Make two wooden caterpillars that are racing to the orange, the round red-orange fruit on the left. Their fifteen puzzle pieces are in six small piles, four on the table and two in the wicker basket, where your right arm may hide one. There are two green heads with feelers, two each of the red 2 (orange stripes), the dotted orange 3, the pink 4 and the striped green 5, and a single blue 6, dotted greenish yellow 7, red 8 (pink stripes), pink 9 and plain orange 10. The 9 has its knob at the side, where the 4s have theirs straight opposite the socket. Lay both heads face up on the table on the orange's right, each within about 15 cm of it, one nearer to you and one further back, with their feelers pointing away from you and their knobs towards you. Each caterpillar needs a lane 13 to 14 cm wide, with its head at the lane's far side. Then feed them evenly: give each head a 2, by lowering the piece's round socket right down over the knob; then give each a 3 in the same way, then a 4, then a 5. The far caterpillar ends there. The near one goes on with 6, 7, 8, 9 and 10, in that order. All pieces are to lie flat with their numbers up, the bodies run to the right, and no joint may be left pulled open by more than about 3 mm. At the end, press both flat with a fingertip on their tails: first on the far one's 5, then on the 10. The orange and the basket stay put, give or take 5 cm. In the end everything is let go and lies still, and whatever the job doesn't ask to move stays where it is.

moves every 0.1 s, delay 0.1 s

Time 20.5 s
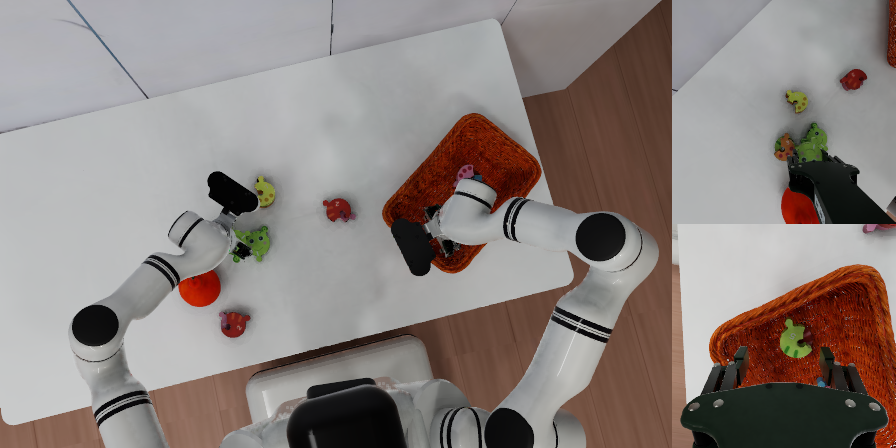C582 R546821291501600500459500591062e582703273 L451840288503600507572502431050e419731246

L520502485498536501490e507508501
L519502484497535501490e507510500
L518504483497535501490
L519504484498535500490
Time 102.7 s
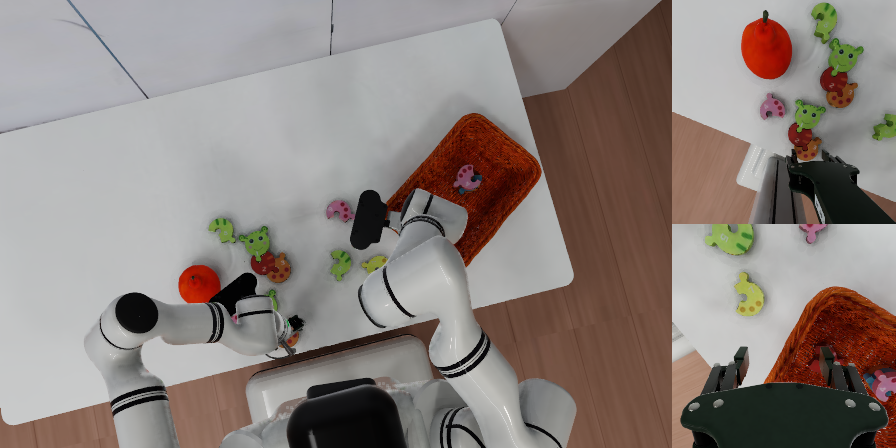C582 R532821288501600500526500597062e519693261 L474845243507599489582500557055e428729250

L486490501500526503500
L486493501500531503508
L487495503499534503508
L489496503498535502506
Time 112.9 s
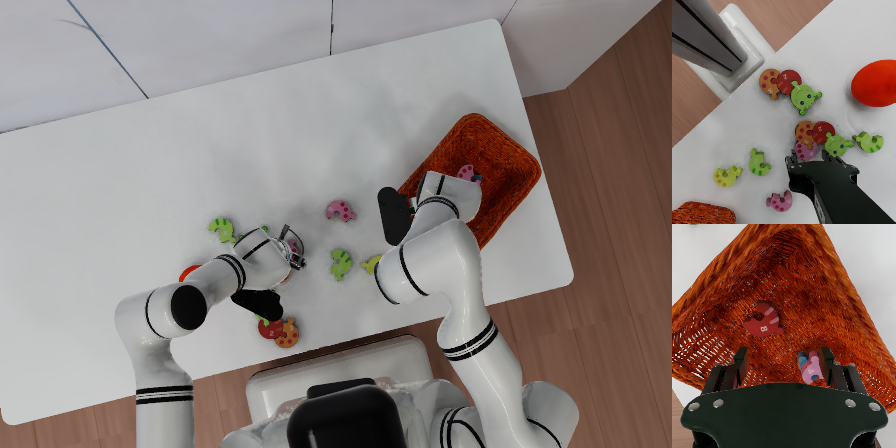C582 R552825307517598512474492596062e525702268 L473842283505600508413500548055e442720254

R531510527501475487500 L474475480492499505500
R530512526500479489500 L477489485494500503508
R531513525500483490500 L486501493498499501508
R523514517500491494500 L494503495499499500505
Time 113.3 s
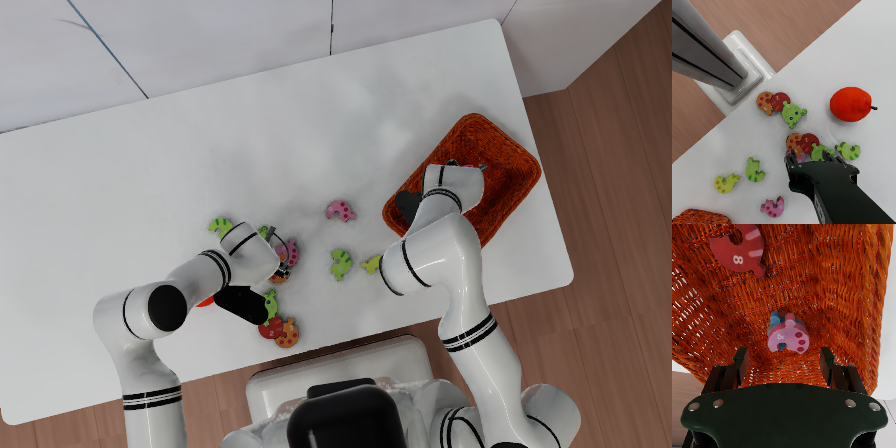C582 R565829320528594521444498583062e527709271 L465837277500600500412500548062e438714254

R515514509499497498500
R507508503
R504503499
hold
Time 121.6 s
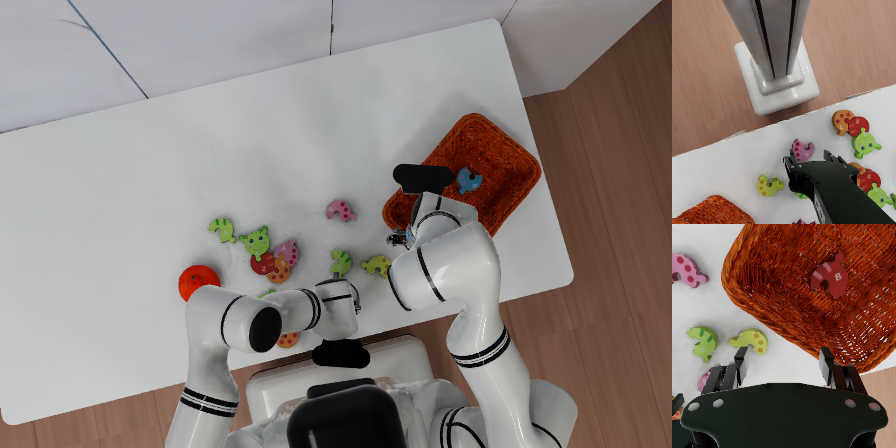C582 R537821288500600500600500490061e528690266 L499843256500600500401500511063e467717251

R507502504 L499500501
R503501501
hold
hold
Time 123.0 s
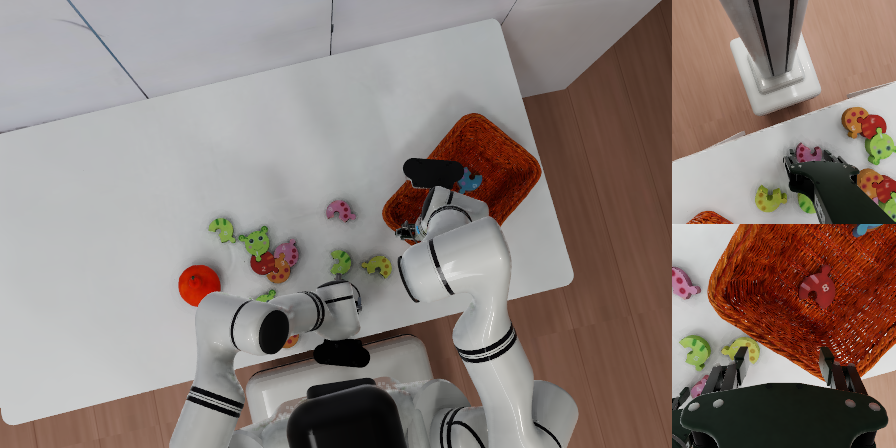C582 R539821289500600500600500490061e530690267 L499852258500600500401500513061e469725250

L501501498500499500477
L501501499500500500480
L501500501500500500488e496503501
L501500500500499500489
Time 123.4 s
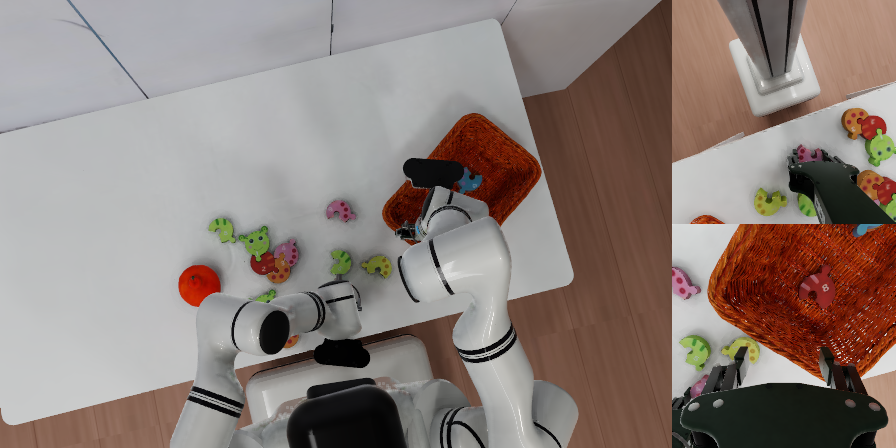C582 R539821289500600500600500490061e530690267 L500852257500600500401500513050e469726250

L499501499500499500489
hold
hold
L499493500
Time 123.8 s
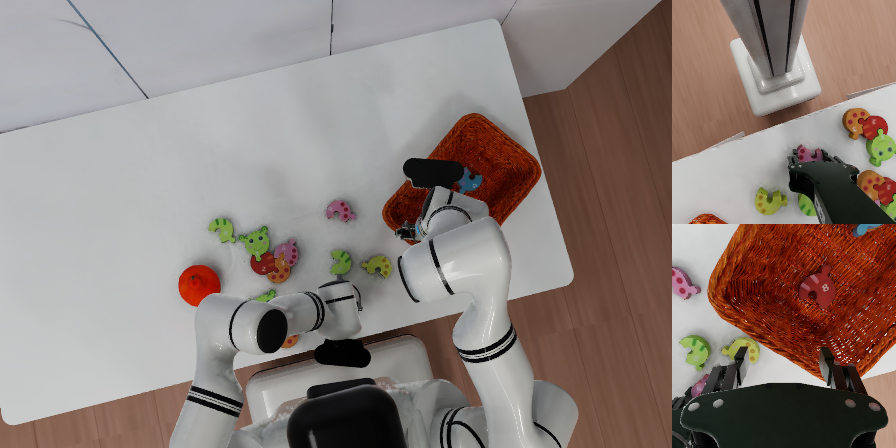C582 R539821289500600500600500490061e530690267 L500852257500600500401500512050e468725250

L499486500
L495481509
L490479514500498500490
L486493518
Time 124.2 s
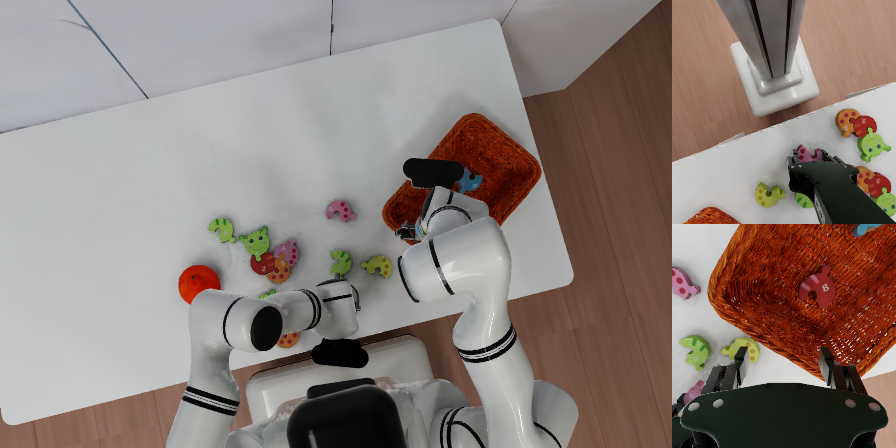C582 R539821289500600500600500490061e530690267 L497846259499600500401499512050e466722251

L485508518501497499490
L490515508
L499515502
L502511498
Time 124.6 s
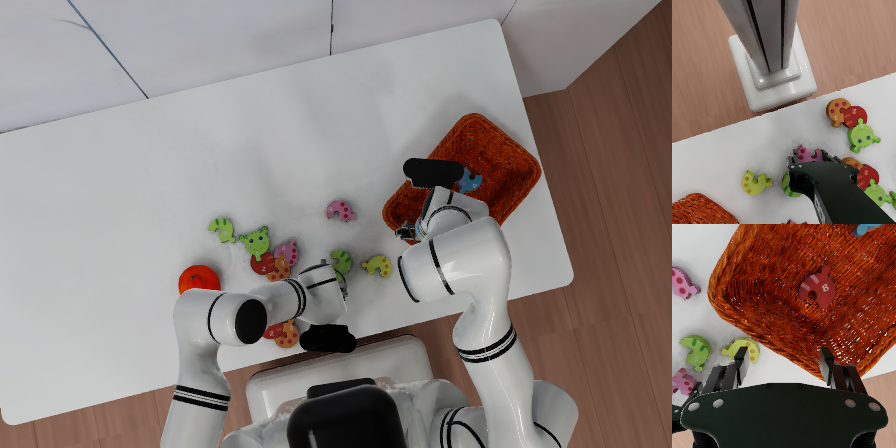C582 R539821289500600500600500490061e530690267 L493850263500600501400500510050e462724252

L501508498
L501504500500500500514
L501501500500501500514
L501500501500500500511
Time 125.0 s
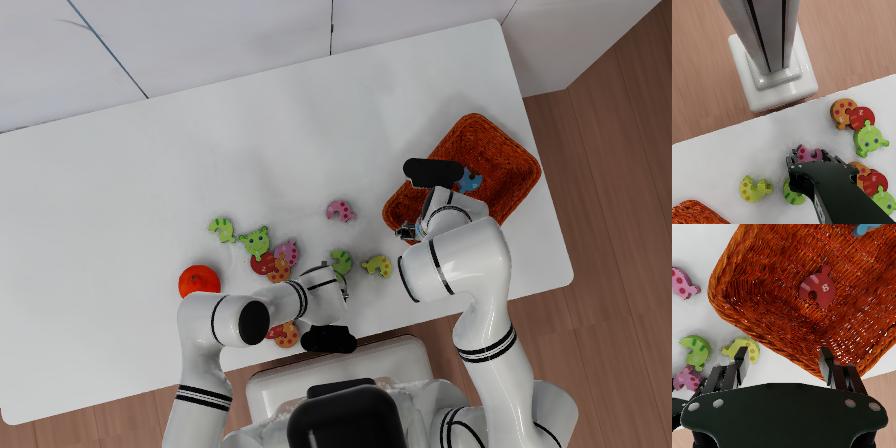C582 R539821289500600500600500490062e530690267 L493852263500600501401500510061e462726252

hold
hold
hold
hold
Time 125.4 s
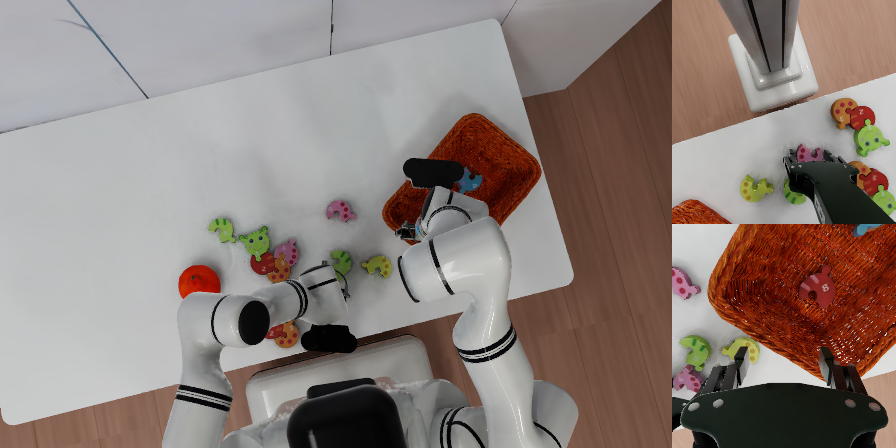C582 R539821289500600500600500490061e530690267 L494852263500600501400500510063e462726252

hold
L500499500
L500498501
L500496501
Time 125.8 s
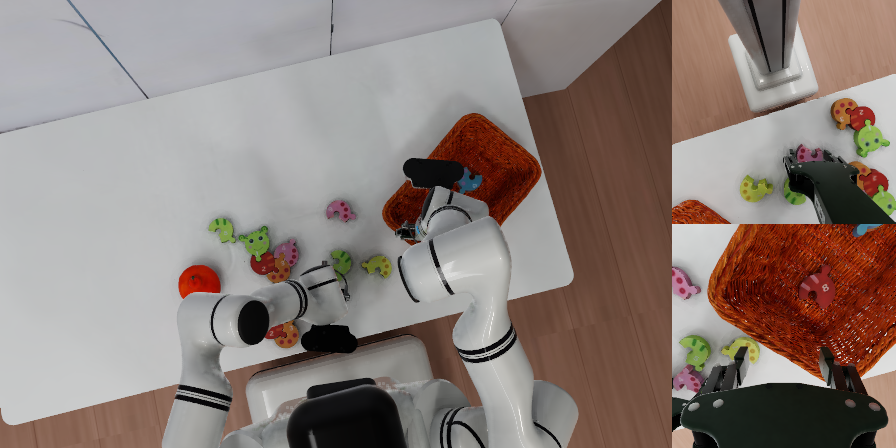C582 R539821289500600500600500490061e530690267 L494852263500600500400500510063e462726252

L500493502
L500483503500501500500
L500475505
L500476508501505500500
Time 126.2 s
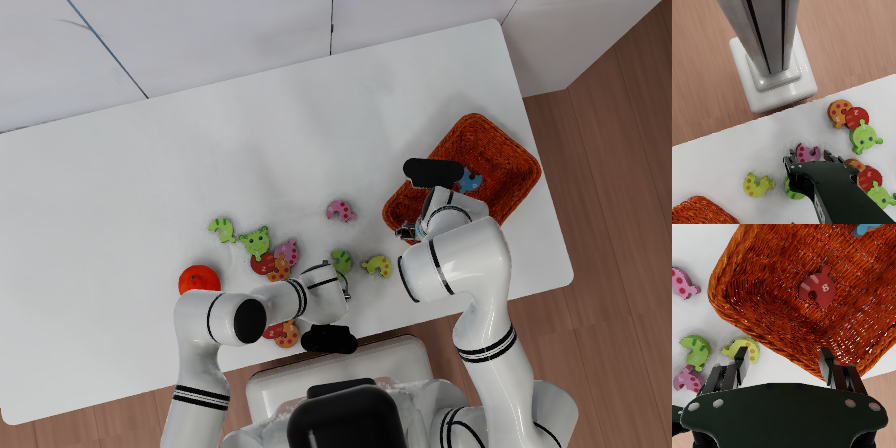C582 R539821289500600500600500490061e530690267 L494846263500600500401500511063e461723253

L499481508500509500500
L498494503500506500500
L498506500500502500500
L500507498
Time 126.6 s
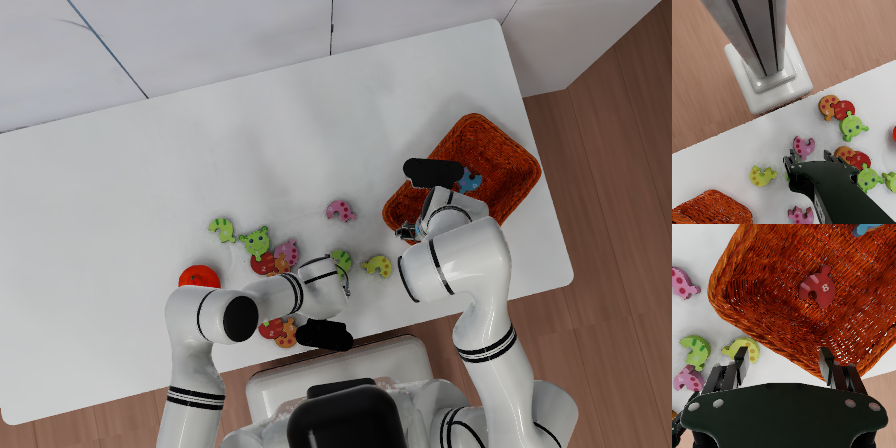C582 R539821289500600500600500490061e530690267 L493843265500600500402500520063e460719253

L501503498
hold
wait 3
L500506499
L499512498
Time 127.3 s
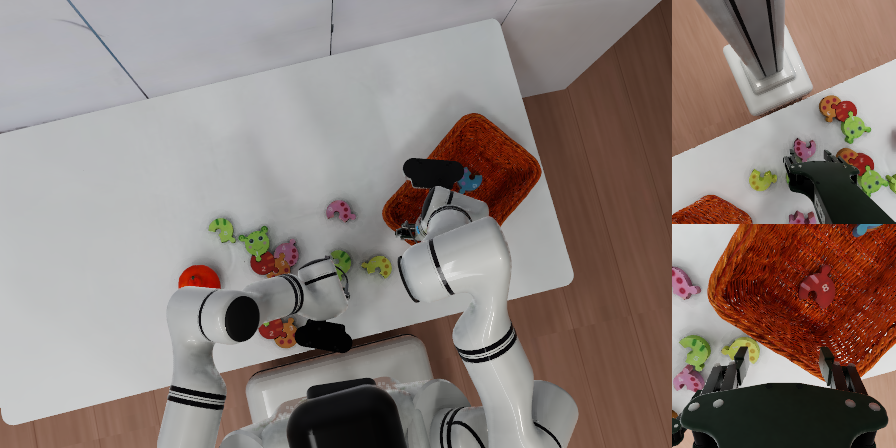C582 R539821289500600500600500490062e530690267 L493844264500600500402500520063e460721253

L500516497
L501517498
L501515500
L501511501
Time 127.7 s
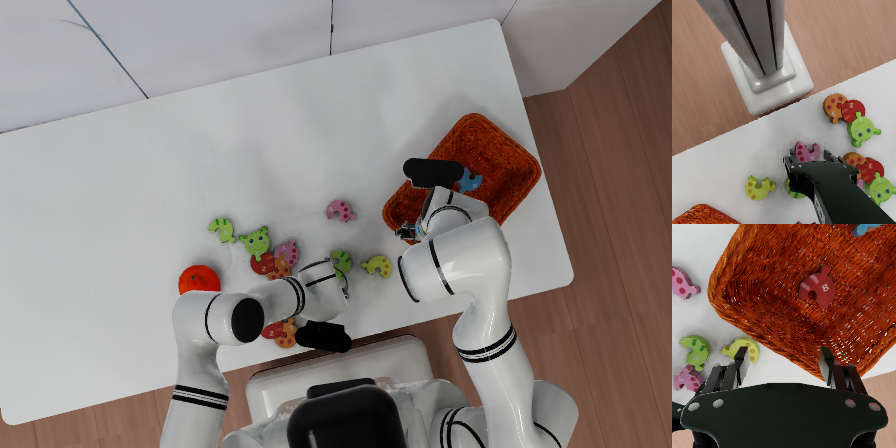C582 R539821289500600500600500490062e530690267 L493850265500600500402500520063e461726252

L500506500500500500494
L500502498500500500494
L500501499500500500477
L500500500500501500480
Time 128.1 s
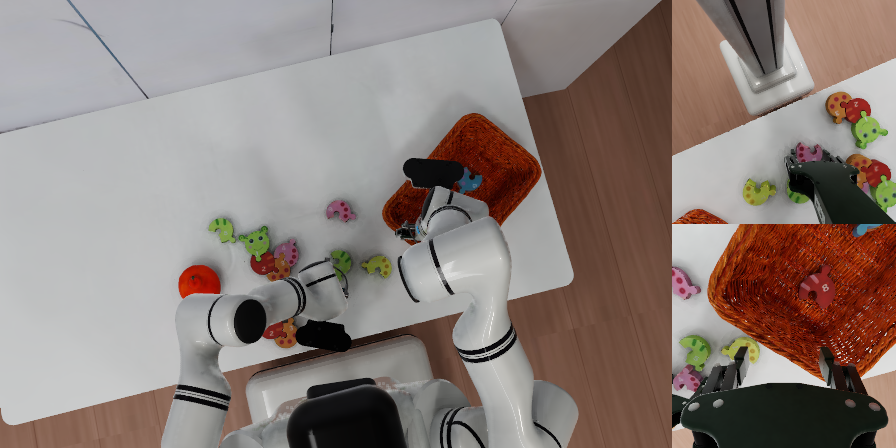C582 R539821289500600500600500490062e530690267 L494852264500600500402500520050e461728252

L500500500500501500489
L500500500500500500489
L500500500500500500489
hold
L500494500
L500489500
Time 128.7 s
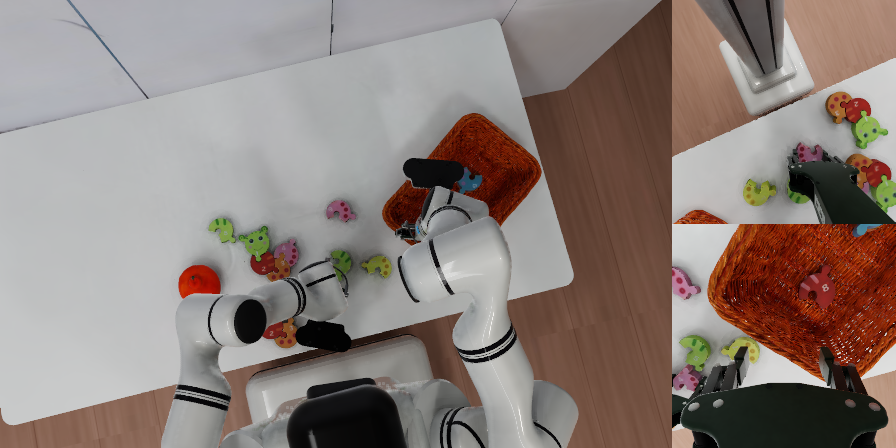C582 R539821289500600500600500490062e530690267 L493851264500600500402500521050e461726252

L495482498500502500490
L489478493500504500490
L478482486501509500490
L470488480501513500490
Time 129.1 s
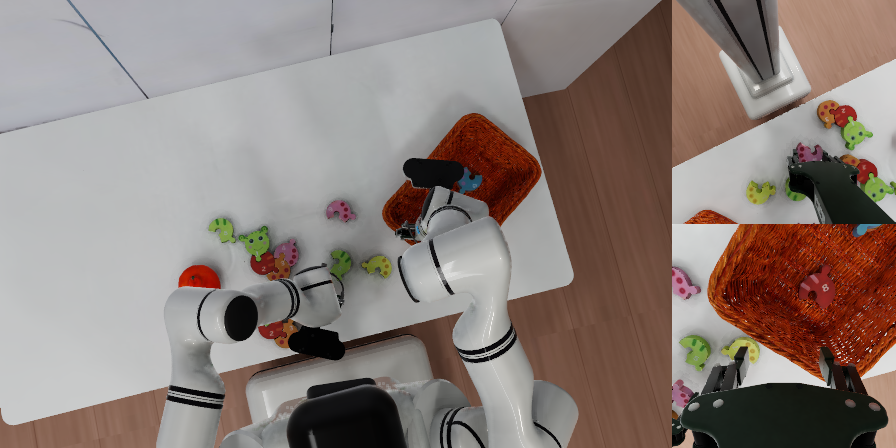C582 R539821289500600500600500490062e530690267 L489845259500600499404500528050e459719253

L472498480501512500490
L479506485501510499490
L490510491500506499490e494507501
L498512497e495513500
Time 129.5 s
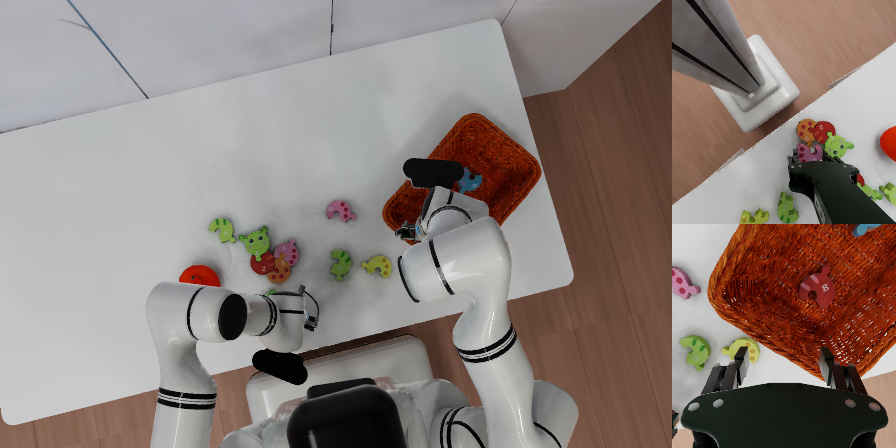C582 R539821289500600500600500490062e530690267 L479846252500600500409500542050e456715254

L500508498
L499503498
L501500500
hold
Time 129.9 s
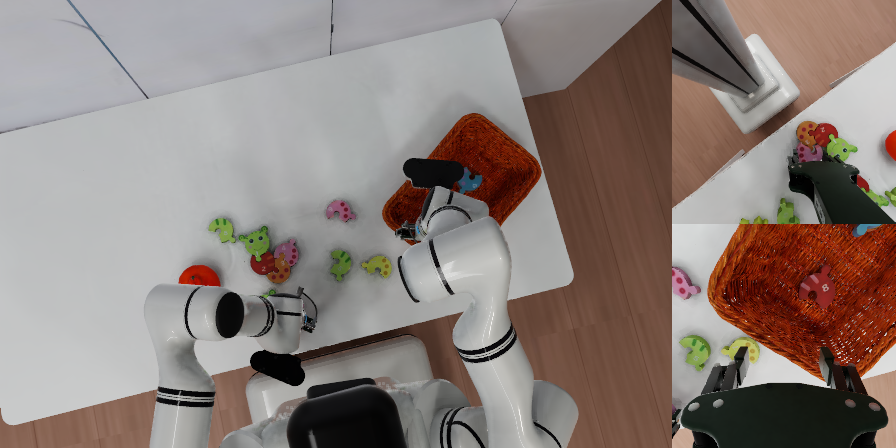C582 R539821289500600500600500490062e530690267 L479848252500600500409500541050e455717254

L501500499
hold
L501501499
L500501499
L500502500
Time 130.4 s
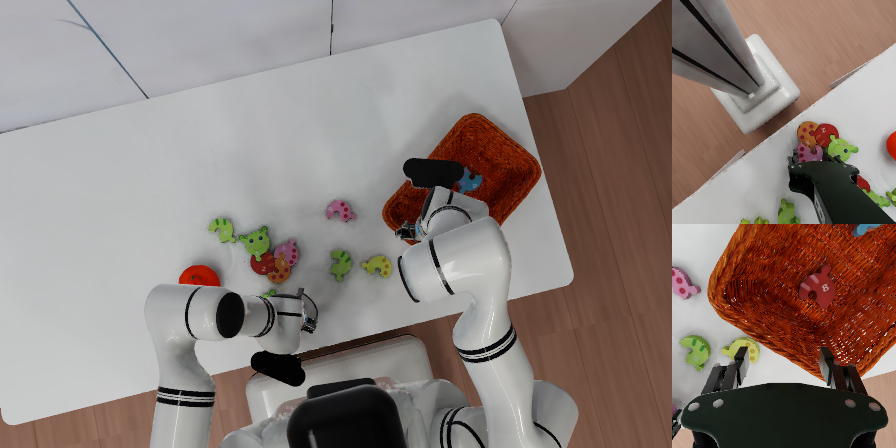C582 R539821289500600500600500490062e530690267 L479848251500600500409501541050e455717254

hold
L499502499
L499502499
hold
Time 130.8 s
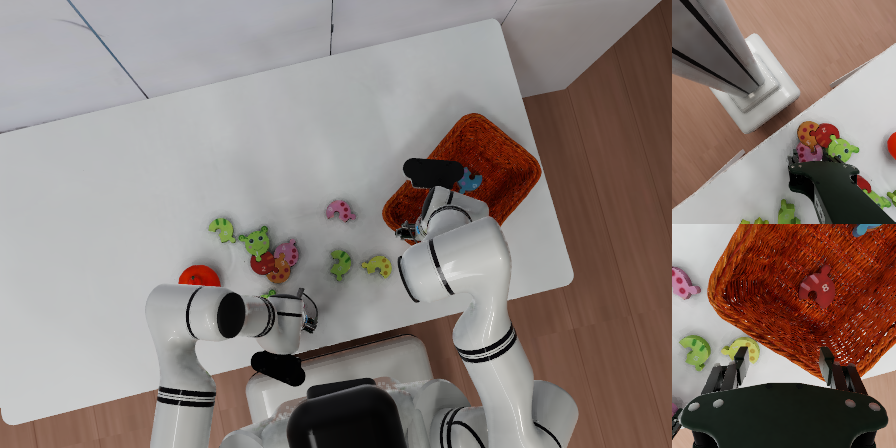C582 R539821289500600500600500490062e530690267 L479849251500600500409500541050e455718254

L500502500
hold
L499502500
hold
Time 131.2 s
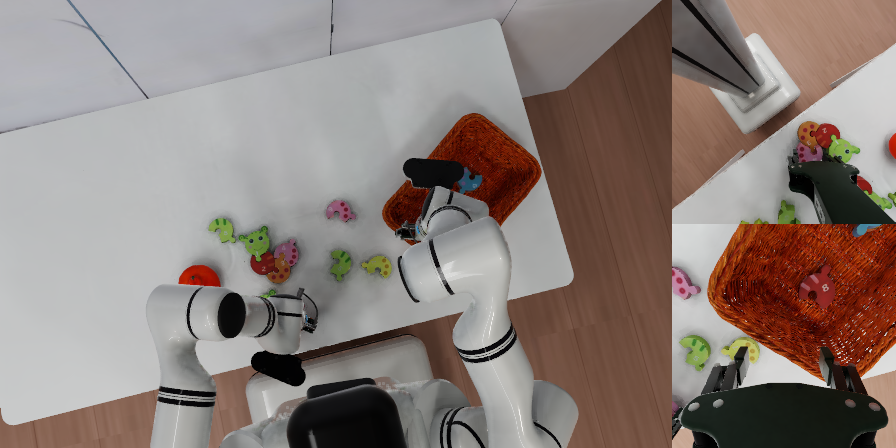C582 R539821289500600500600500490062e530690267 L479849252500600500409500541050e455718254

hold
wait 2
L500502499
L500504500
L500504500
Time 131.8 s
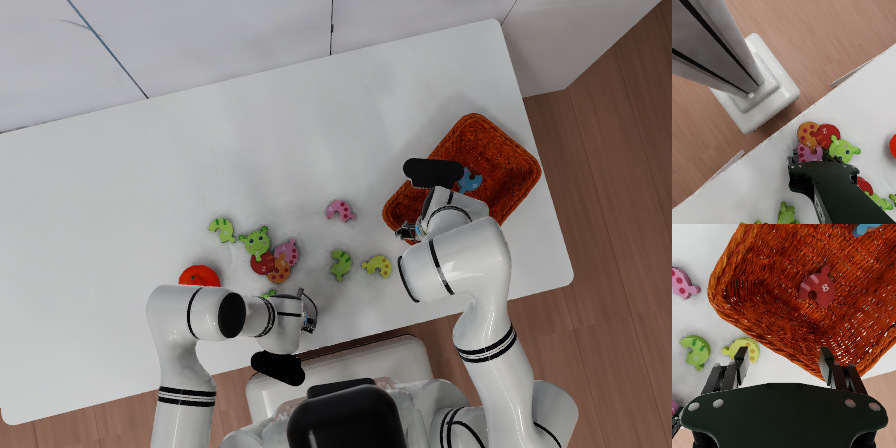C582 R539821289500600500600500490062e530690267 L479850252500600500409500541050e455719254

L500504499
L500503499
L500503500
L500502501500500500514
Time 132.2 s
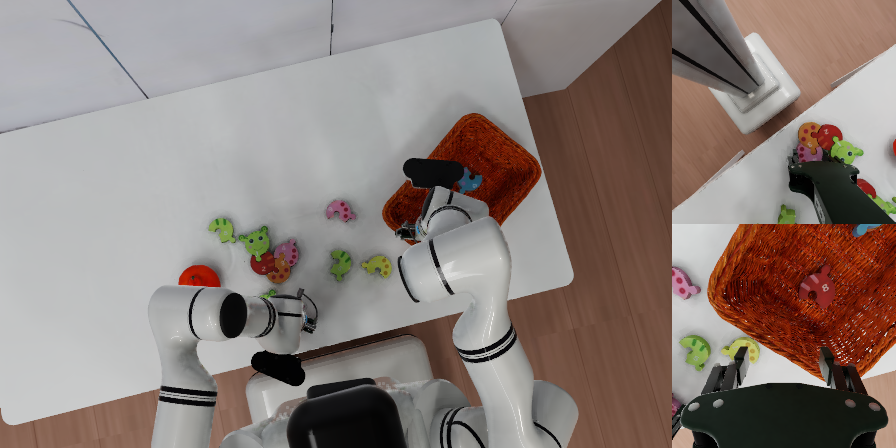C582 R539821289500600500600500490062e530690267 L479852251500600500409500541050e455720254

L500501500500500500505
hold
hold
hold
